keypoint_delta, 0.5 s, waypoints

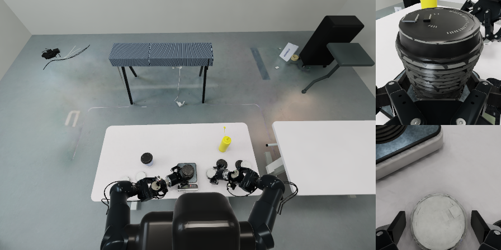R 178 1232 301, -50 82 28, 48 0 87, 87. L 9 1187 291, 78 43 46, 51 0 -86, 84. Camera 1252, 1 87 49, 100 -1 0

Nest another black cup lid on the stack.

R533464528505507504525508502 L500500500497500505503500495
